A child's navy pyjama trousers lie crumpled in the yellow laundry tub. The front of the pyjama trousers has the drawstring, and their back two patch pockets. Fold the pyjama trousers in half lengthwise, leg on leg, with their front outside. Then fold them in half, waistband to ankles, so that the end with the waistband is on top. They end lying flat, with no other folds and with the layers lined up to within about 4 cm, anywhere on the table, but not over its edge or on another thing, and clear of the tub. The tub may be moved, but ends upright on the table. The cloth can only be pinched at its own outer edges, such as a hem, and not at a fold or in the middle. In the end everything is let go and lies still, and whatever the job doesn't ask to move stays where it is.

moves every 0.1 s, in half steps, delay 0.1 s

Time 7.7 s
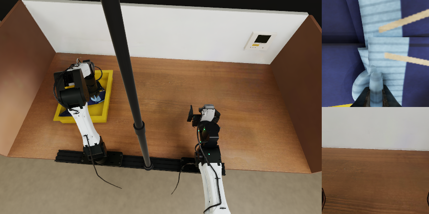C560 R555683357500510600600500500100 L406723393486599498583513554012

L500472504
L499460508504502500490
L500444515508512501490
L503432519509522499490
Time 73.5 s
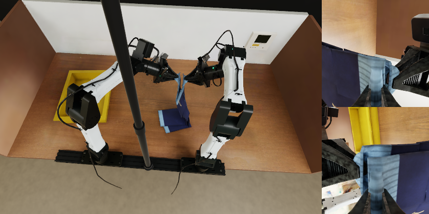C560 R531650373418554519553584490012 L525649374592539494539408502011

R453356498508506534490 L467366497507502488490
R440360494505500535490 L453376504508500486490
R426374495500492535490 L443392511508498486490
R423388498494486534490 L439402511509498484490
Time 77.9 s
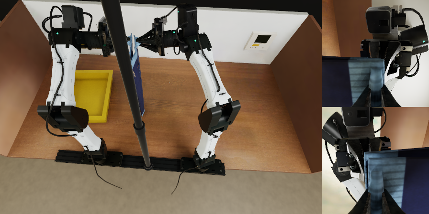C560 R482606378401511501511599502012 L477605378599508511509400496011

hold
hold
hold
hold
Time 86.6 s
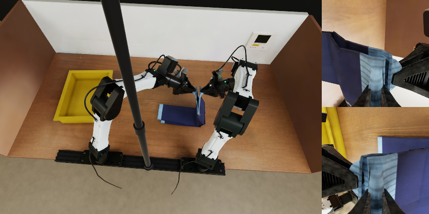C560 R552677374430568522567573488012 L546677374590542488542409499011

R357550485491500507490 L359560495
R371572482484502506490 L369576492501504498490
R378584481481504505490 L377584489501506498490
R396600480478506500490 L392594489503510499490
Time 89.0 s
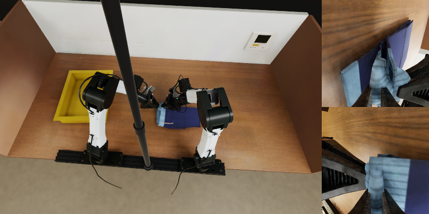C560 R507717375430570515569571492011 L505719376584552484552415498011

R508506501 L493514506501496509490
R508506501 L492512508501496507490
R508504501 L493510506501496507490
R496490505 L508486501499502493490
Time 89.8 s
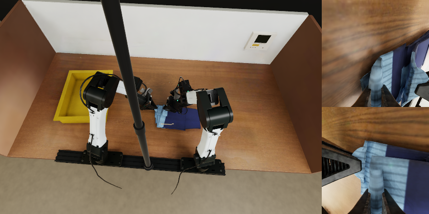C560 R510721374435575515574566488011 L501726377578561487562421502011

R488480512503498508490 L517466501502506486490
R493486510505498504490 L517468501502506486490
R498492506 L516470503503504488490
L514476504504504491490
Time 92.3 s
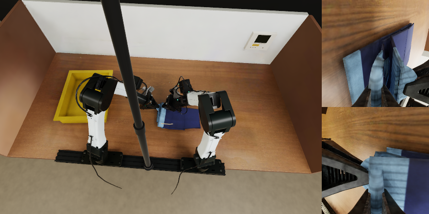C560 R508716374432570519571570494011 L504719374583554488554416495011

R502522475490502498490 L490524478489498506490
R502522475488502497490 L490524478489498506490
R502518479490502498490 L491522481489498506490
R501512487494502500490 L495516487491498505490
R502510490 L497512492495498502490
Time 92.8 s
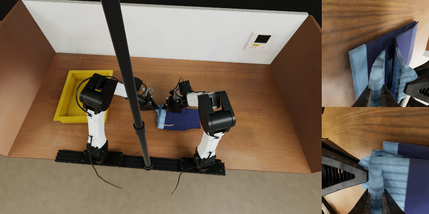C560 R508718372432571517571570492011 L503720373582555487556417497011

R500504496 L498510495
L499508497
L500504500
L500504500
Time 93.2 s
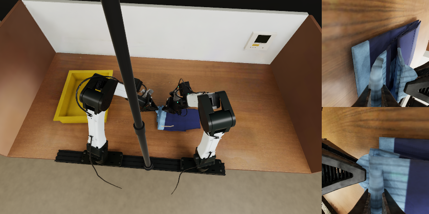C560 R509719371432572516571569490011 L502721372582556487556417499011

L500504500
hold
hold
hold
hold
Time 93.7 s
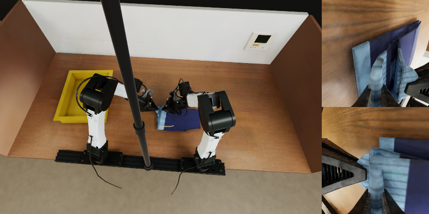C560 R509719371432572516571569490011 L502722372582556487556417499011

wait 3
R503498499500500500514
R505496498500500500511
R512490498500500500508 L500500500500500500514
R517484496 L500500500500500500512
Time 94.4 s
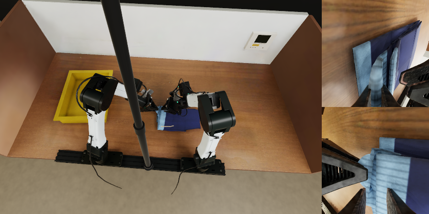C560 R509719371432572516571569490022 L502722372582556487556417499012

R519476497 L493496501500500500508
R520468504506498500500 L488492503
R527458503508498501500 L474480504
R534448501507498503500 L465466507
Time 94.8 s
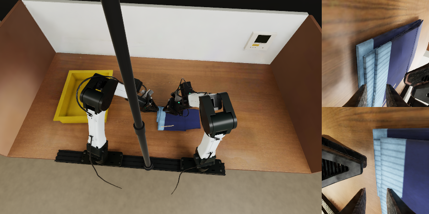C560 R511718368434574513572568487022 L502722370581557485557418501022

R555426499511498505528 L447432508508502497528
R570410495513496505528 L441398506514502493528
R586390491519494506513 L437358500524504489512
R597380487524492506500 L434338492530504486500
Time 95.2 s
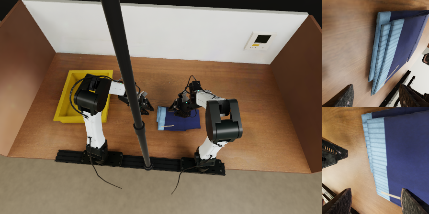C560 R522710362434575510572566480049 L492717366579558480561421511050

R594386488528490505500 L437344489530506486500
R586398491531488504500 L442356493531506487500
R564420497530486502500 L457388499531506489500
R549436501528486501500 L468412504530506491500
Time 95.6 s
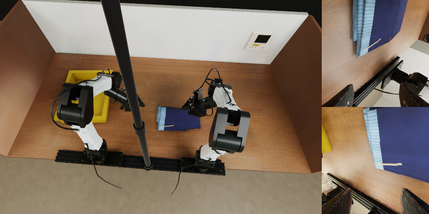C560 R537695356433573512570568479049 L480696360580557481559420510050

R527456507526488500500 L485440511525504493500
R514468513522492500500 L492456514522504494500
R505474513517494501500 L496466514518502494500
R503476512513498501500 L498468514518500494500
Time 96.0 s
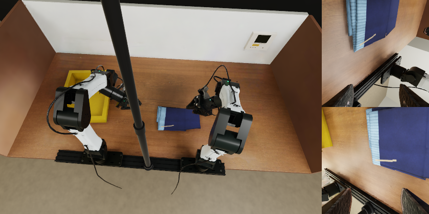C560 R542691355433573513572569488049 L478691359581557482558419504050

R503476512512498503500 L498468514515500495500
R503476512510500502500 L496468514515500495500
R502480510510500502500 L499472513512500497500
R500488504 L500482506508500497500
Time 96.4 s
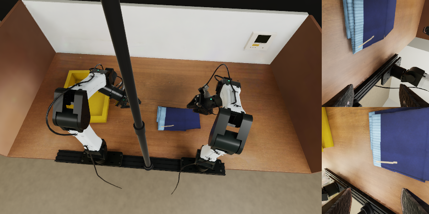C560 R542689356432572515572569490049 L477688360581557485557418500050

R499494502 L501492503
hold
hold
hold
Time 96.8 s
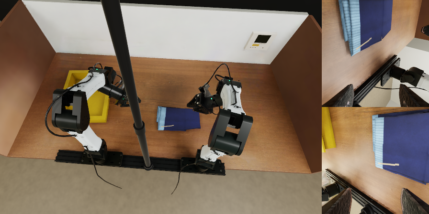C560 R542688357432571517571570492049 L477687361582556486556417498050

hold
hold
hold
hold
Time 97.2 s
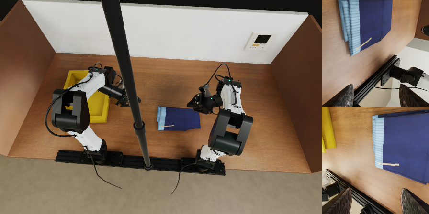C560 R542688357432571517571570492049 L477687361582556486556417498050

hold
hold
hold
hold
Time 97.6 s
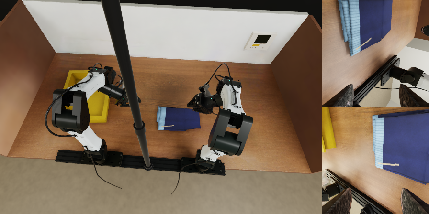C560 R542688357432571517571570492049 L477687361582556486556417498050

hold
hold
hold
hold
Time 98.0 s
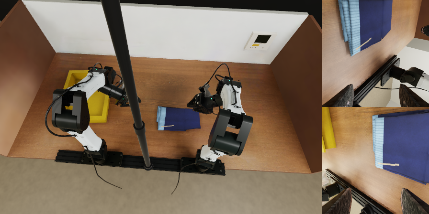C560 R542688357432571517571570492049 L477687361582556486556417498050

done
